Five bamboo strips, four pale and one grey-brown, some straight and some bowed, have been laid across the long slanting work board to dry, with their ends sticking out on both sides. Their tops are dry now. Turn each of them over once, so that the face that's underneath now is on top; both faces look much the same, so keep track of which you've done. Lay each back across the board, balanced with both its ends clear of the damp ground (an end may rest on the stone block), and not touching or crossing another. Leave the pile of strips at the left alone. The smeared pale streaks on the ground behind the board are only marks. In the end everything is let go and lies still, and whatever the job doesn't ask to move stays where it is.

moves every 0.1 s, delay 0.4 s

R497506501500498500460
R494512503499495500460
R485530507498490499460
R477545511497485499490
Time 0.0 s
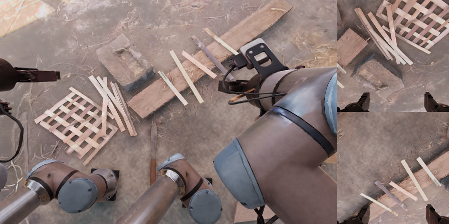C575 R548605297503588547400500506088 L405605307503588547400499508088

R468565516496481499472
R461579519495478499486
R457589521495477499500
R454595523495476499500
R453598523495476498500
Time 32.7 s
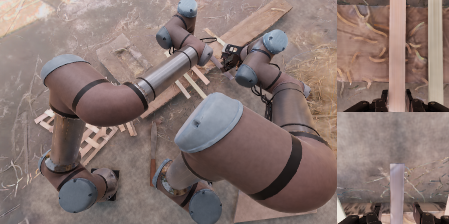C575 R567688360480594527419500441053 L513699381500600499421499439039

R497517504 L493454494
R498511502 L493463495
R499507501 L495475497
R499504501 L497483499
R500503500 L498489500
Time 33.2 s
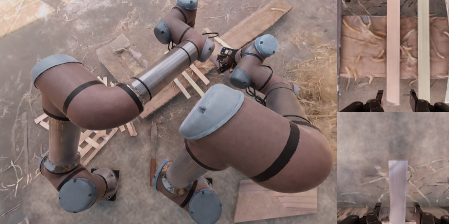C575 R565696362480594527419500441053 L512688379500600500421500439046

R500503500 L499493500
R500502500 L499495501
L499496501
L499496501
L499497501
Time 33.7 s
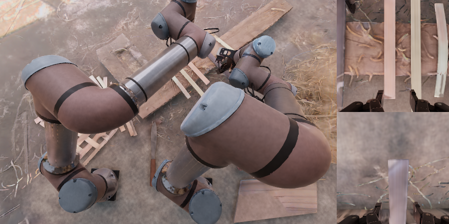C575 R565698363480594527419500441053 L511681378500600500421500439046

hold
hold
hold
hold
hold
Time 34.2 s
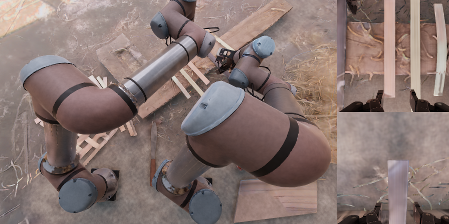C575 R565699363479594527419499441053 L511680379500600500421500439046

R500499500501500499460 L500501499500500500517
R500499500500500499460 L500501499499500500517
R500499500500500500460 L501499499502499497517
L501496499505499493517
R500495499500500500460 L500488499511499485500
R500490499500500500472 L500480498517499478500
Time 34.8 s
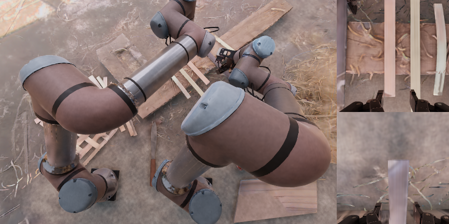C575 R565698363480594527419500441053 L511680379500600500421500439046

R499477499498500503473 L498471495521500472500
R499466499496499506473 L496465492524500469500
R497451497490499515490 L495460489525500467500
R496441495484499523490 L494458487526500466500
R492433491478500531490 L494456486526500466500
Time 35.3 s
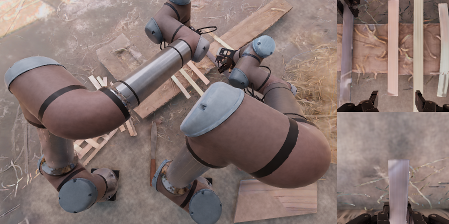C575 R565697363480594527419500441028 L511678379510599508422513439063

R490428488475500536490 L494455485526499465500
R486428484472500539490 L495454485526499465500
R484427481471500540490 L495453485527499465500
R481428478470500541490 L498453487527500465500
R479429475470500542490 L500452488527500465500
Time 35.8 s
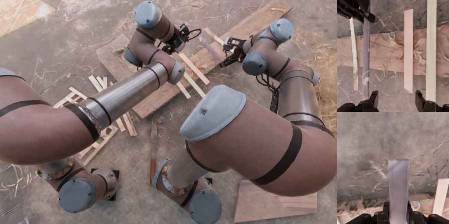C575 R563683362464592515421479442028 L510667376542585533433553448063

R475432472470500542490 L507454493527500465500
R472434470470500542490 L512458497526500466500
R468440467470500542490 L518466504526500466500
R465446465470500542490 L522473508525500467500
R465457467471500541490 L523481511521500473500
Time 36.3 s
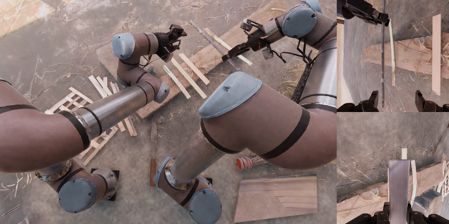C575 R558662355430570489440434455028 L510652373567552553459585467063

R466467469472501539490 L523488511516500478500
R473478476477501532490 L518494509510500486500
R479486482482501524490 L514498507506500492500
R487493489488501516490 L509500504503500496500
R492497494493500509490 L506501502
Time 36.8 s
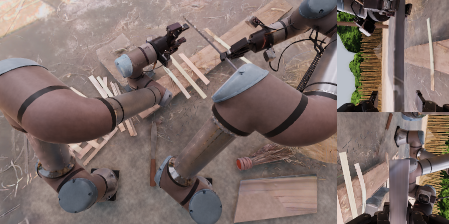C575 R548645345408528473476405481028 L515642375578512562491599492063

R496500497496500505490 L504501501
R498501499 L502501500
L502501500
hold
hold
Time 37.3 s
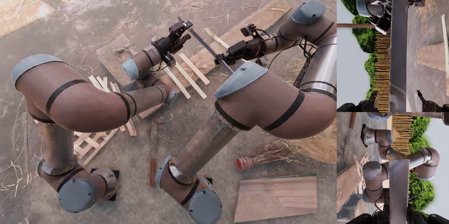C575 R542640339404501471499400498028 L519641377578501562500600499063

hold
hold
hold
hold
hold
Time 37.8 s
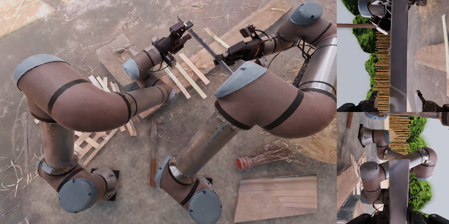C575 R542641339404499471501400500028 L519641377578500562500600499063

hold
L500501500500500500460
L500502501500500500460
L500502501500500500460
L500502501
L500501501500500500460
L500501500500500500467
L500500500500500500471
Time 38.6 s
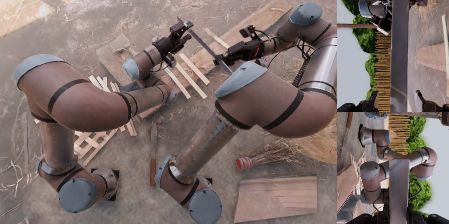C575 R542641339404499471501400500028 L519641377578500562500600499056

L500500500500500500471
R500499500501500500520 L500500500500500500471
R501499500501500500520
R506500502501500500520
R511500503501500499520
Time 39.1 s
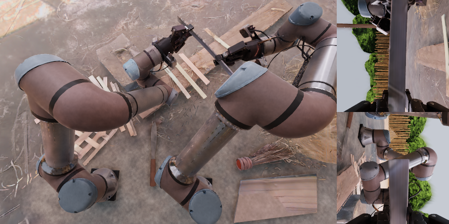C575 R542641339404499471501400500028 L520641377578500562500600499029

R524503509505500494517 L498503499498500502490
R537507514509499489500 L496506498497500504490
R551514521515499480500 L497518502490500513490
R562519528521499473500 L499528506484500521490
R567526533526498467500 L503541512477500530490
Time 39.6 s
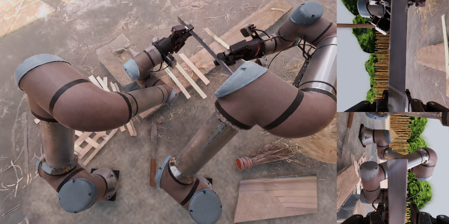C575 R542640340404500471500400499046 L520641377578500562500600499029

R570531537528498464500 L507551516473500535490
R570536541530498462500 L509558518470500539490
R569538543531498462500 L511560519468501541490
R566541545531498461500 L512562518468501542490
R563545546531498461500 L512562517467501542490
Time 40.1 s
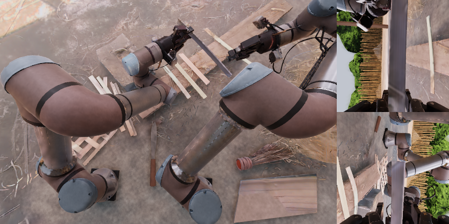C575 R557645346407525472480404482048 L520648379577520561485598487029

R558550546531498461500 L510562515467501542490
R554553546531498461500 L509563513467501542490
R546558545531498461500 L507565510467501543490
R539561544532498461500 L506564508467501543490
R528558538530498463500 L504559505469501541490
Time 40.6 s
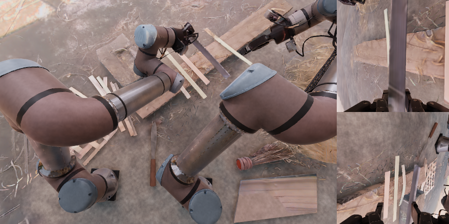C575 R577657359426566485447430453048 L523667386558567546448574458029

R519554532529498465500 L502555503471501539490
R510543523522499474500 L500546501478501529490
R504533516516499481500 L499540499484501521490
R500521509509500489500 L499530498490500513490
R499513505505500494500 L499523498495500507490
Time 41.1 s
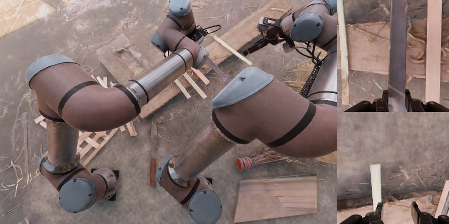C575 R590675372459590510428474435048 L526686390522596517425528440029

R499507502502500497500 L500514499497500504490
R499504501 L500509499
R499502500 L501505499
L501502499
L501502499
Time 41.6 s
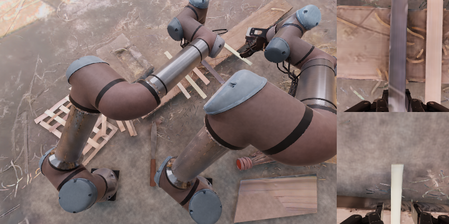C575 R592684377476594525426499432048 L526697390501600501422501438029

hold
hold
hold
R500504501 L500501499500500500518
R499507502 L500500499500500500518
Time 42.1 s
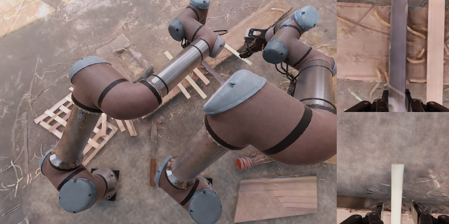C575 R592685377477594525426500432048 L526699390500600500422500438029

R497518504 L500494499500500500518
R495528506 L500488499500500500518
R493534507 L498471498500500500514
R493535508 L496455497
R494530507 L494446496
R495525505 L492445494
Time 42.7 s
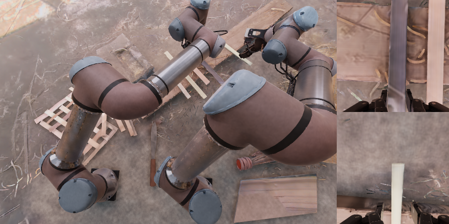C575 R591686378477594525426500432048 L526699390500600500422499438040

R497517503 L492454495
R498512502 L493462496
R499508501 L494474497
R499505500 L496483499
R499504500 L497489500
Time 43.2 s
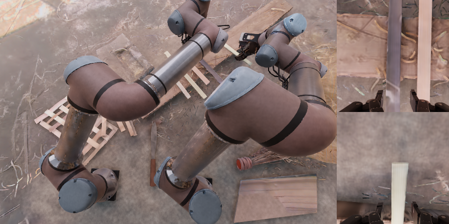C575 R590694380477594525426500432048 L525688389499600499422499438047

R500503500 L498493500
R500503500 L498494501
R500502500 L498495501
L498496501
L499497501
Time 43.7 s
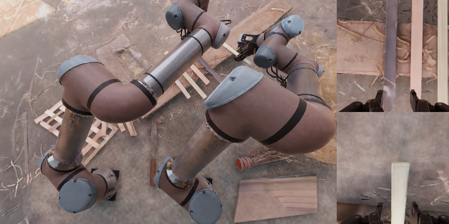C575 R589696380477594525426500432048 L524682388499600499422499438047

hold
hold
hold
hold
R500499500500500500460 L500501500500500500511
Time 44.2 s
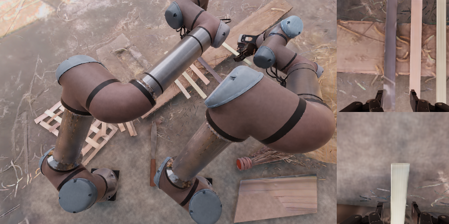C575 R589697380477594525426500432048 L523680388500600500422500438047

R500499500500500500460 L500501500500500500511
R500499500500500500460 L500498500504499497511
L500495500507498494511
R500493500500500500464 L498487497515496488500
R500487500500500500478 L496479495522493483500
R496470498498500503478 L492472490528491479500
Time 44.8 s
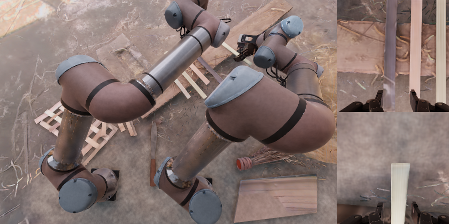C575 R589697380477594525426500432042 L523680388500600500422500438052

R493454495496501505478 L489466485531490476500
R482439489489501514490 L485463481533490475500
R473427483483502522490 L482461478534489474500
R462423475477503530490 L479461476535489473500
R454421469473503535490 L478460476535489473500
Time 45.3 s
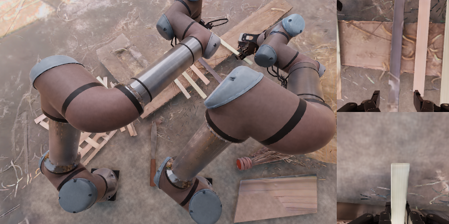C575 R589694380476594524426499432022 L523676388512598517426520436058

R445425464470504537490 L477460476535489473500
R439431460469504539490 L476459476535489473500
R434436457468504540490 L476458477535489473500
R431440455468504540490 L476457477535489473500
R429445454468504540490 L476456481535489473500
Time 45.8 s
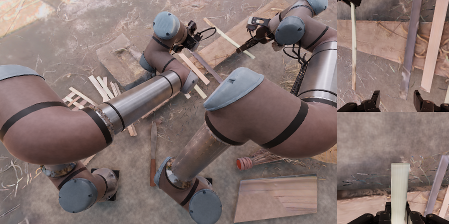C575 R580674375455589508429470436022 L518665382532579552444560443058

R427448453468503540490 L476455485534489473500
R426454453468503540490 L482461497533489473500
R426459453468503540490 L488465507533490474500
R433467456469504539490 L495475514527492479500
R439474460469504538490 L500483518522493483500
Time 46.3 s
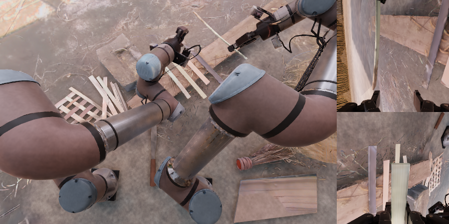C575 R561655361423562484449426457022 L511651376542544580470589467058

R453482469475503531490 L502491516514496489500
R465489476481502524490 L503496513508497493500
R478494485488501515490 L503499509504499497500
R487498491493501509490 L502501506
R493500496496501505490 L501502504
